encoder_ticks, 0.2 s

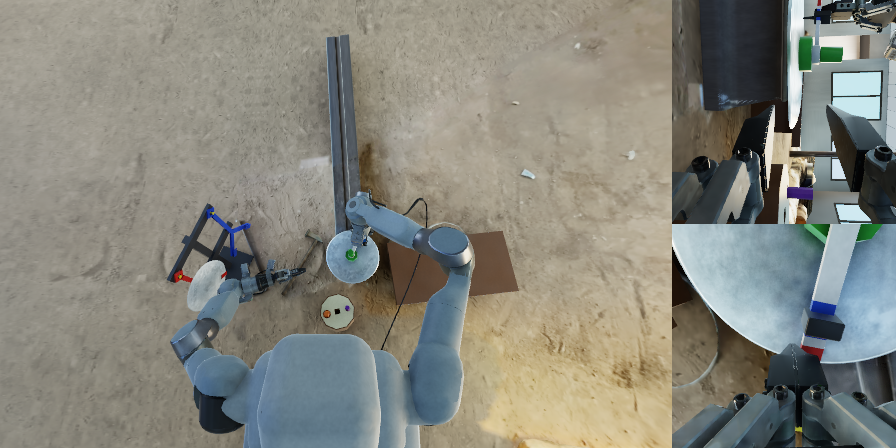R joints 15 71 -83 65 -20 22 -60, 540 -124 182, 5 -10 -99, 23 97 -8, 0. L joints 44 -56 26 -37 -84 34 74, 401 122 151, 29 -95 -7, 0 -7 100, 33. Camera 79 -26 1516, 36 1 -93, 0 -100 -1
2217,2852,1102,2789,1824,2303,1362,0,2550,1410,2346,1622,1094,2435,2892,33

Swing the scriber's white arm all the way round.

2197,2911,1129,2717,1825,2317,1344,0,2550,1410,2346,1622,1094,2435,2892,34
